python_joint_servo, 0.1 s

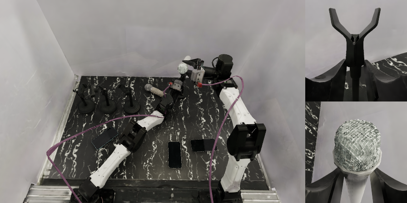R joints 4 116 109 0 -67 -72, 545 -123 350, 32 95 -7, 41 -7 91, 38. L joints -39 169 140 51 -11 4, 613 -145 167, 82 -42 38, -46 -89 1, 26. Camera -82 36 943, 57 -1 -82, 1 -100 2
right.servo_j([0.063, 2.033, 1.895, -0.004, -1.172, -1.265])
right.gripper.move(0.038)
left.servo_j([-0.680, 2.949, 2.447, 0.886, -0.193, 0.069])
left.gripper.move(0.026)

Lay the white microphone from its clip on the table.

right.servo_j([0.053, 2.055, 1.900, -0.033, -1.143, -1.267])
right.gripper.move(0.000)
left.servo_j([-0.687, 2.948, 2.447, 0.913, -0.181, 0.071])
left.gripper.move(0.000)
